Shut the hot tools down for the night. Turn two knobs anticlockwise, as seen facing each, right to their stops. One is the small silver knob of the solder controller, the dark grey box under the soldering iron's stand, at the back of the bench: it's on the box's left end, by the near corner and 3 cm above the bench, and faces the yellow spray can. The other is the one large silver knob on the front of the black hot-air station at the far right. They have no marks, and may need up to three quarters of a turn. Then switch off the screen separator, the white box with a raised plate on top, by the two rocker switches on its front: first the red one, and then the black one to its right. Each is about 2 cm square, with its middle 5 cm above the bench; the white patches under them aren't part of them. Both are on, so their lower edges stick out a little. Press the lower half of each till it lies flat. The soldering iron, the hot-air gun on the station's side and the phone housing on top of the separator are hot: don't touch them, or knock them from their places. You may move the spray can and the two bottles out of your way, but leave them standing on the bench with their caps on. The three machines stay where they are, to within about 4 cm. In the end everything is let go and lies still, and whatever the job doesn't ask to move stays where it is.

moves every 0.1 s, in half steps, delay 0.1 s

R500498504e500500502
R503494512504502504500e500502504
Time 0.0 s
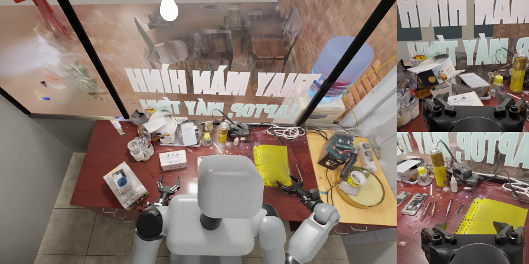C559 R617802352470559575593502536090e581780230 L454796358518524595598501481089e428746204

R510486525511506509500e501506508
R517482537517508515500e501508514
R521476545521510519500e501512518
R532472552524514522500e502514522
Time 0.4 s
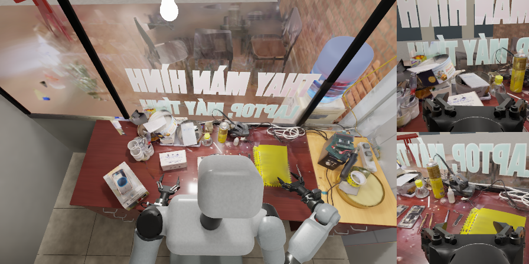C559 R620798358469547583595508531090e582782233 L454796358518524595598501481089e428746204

R542466557526518526500e504516526
R552464559528522530500e504516530
R564464558528526532500e502518532
R580466555529528536500e505518536
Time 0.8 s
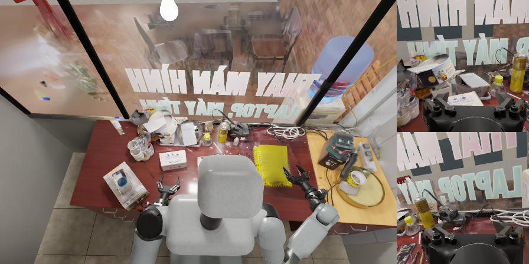C559 R631790370476522594595523519090e582785238 L454796358518524595598501481089e428746204

R592470550531530540500e507518540
R605482541529532544500e507518540
R615496532525534548500e505518542
R622508526523536548500e505516544
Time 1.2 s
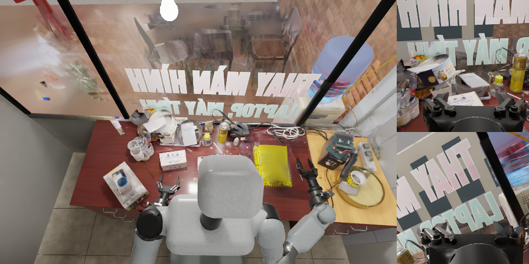C559 R653785378497496600586550505090e583788246 L454796358518524595598501481089e428746204

R622524520522536551500e505516544
R621544512520536553500e505514544
R617560506516534553500e507512544
R606574501514532553500e507510542
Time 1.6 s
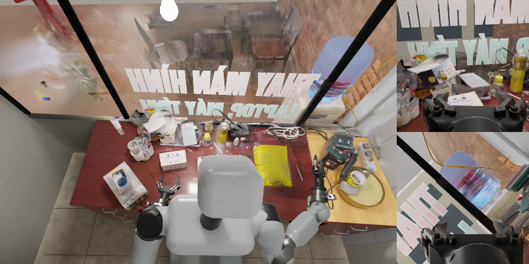C559 R678793379527486595561579494090e584791254 L454796358518524595598501481089e428746204

R594584497512530551500e507510540
R578594497510526551500e505508540
R564596496509522547500e505506538
R552592496507520544500e506506534
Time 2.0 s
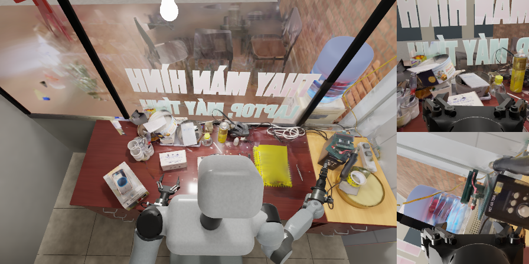C559 R695811378550493586526596493090e584793261 L454796358518524595598501481089e428746204

R538588497505518540500e506504528
R526576500504514534500e504504524
R516564501502510526500e504502522
R512546501501508518500e503502516
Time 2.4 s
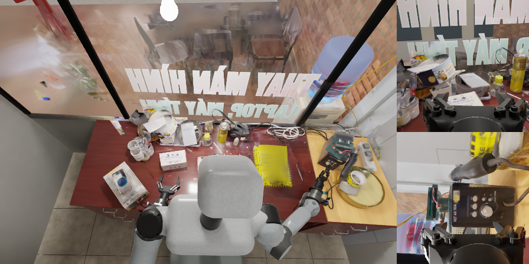C559 R702827376559505580500600494090e585794266 L454796358518524595598501481089e428746204

R506524504501504510500e503500510
R502510504e502500504
hold
hold
